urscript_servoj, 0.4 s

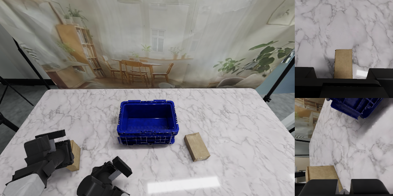R joints 66 112 64 10 34 93, 261 226 68, 78 37 -51, -28 -52 -81, 0. L joints 25 78 48 -20 6 7, 302 349 81, 62 18 -77, 28 -96 0, 27. Camera 102 -10 715, 68 1 -74, 2 -100 0
servoj([1.1544, 1.9500, 1.1125, 0.1768, 0.5990, 1.6226]) # right
rq_move(255) # right
servoj([0.4328, 1.3595, 0.8297, -0.3519, 0.0976, 0.1141]) # left
rq_move(163) # left

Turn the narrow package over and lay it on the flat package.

servoj([1.0534, 1.8333, 0.9586, 0.2473, 0.5084, 1.5224]) # right
rq_move(203) # right
servoj([0.4124, 1.3310, 0.9015, -0.4201, 0.0941, 0.1675]) # left
rq_move(188) # left
